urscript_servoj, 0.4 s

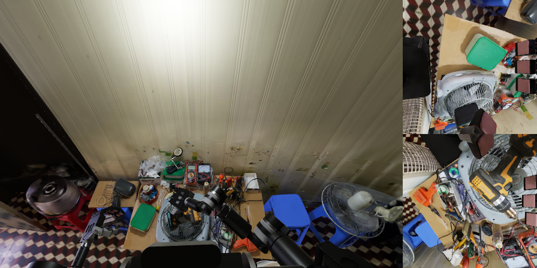R joints 147 -107 -135 -60 25 60 -15, 433 35 328, -37 42 -83, 86 -18 -47, 95, tips -30 88 165, 15 187 208, 10 213 184, 13 234 155. L joints 104 56 87 89 6 11 102, 387 446 305, 46 -88 15, -68 -24 69, 84, tips -26 -96 159, -2 -183 189, -7 -206 164, -9 -224 134. Camera -48 -41 1521, 69 -2 -73, -4 -100 -1
servoj([2.5620, -1.8648, -2.3637, -1.0469, 0.4291, 1.0524, -0.2648]) # right
rq_move(47) # right
set_thumb([-0.030, 0.088, 0.165]) # right
set_index([0.015, 0.187, 0.208]) # right
set_middle([0.010, 0.213, 0.184]) # right
set_ring([0.013, 0.234, 0.155]) # right
servoj([1.8128, 0.9753, 1.5230, 1.5517, 0.1070, 0.1863, 1.7741]) # left
rq_move(80) # left
set_thumb([-0.026, -0.096, 0.159]) # left
set_index([-0.002, -0.183, 0.189]) # left
set_middle([-0.007, -0.206, 0.164]) # left
set_ring([-0.009, -0.224, 0.134]) # left

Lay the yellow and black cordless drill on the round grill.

servoj([2.5185, -1.8017, -2.3403, -1.1891, 0.4147, 1.1147, -0.2320]) # right
set_index([0.015, 0.186, 0.208]) # right
set_middle([0.010, 0.213, 0.185]) # right
set_ring([0.014, 0.234, 0.156]) # right
rq_move(81) # left
set_thumb([-0.026, -0.097, 0.159]) # left
set_middle([-0.008, -0.206, 0.164]) # left
set_ring([-0.009, -0.223, 0.134]) # left
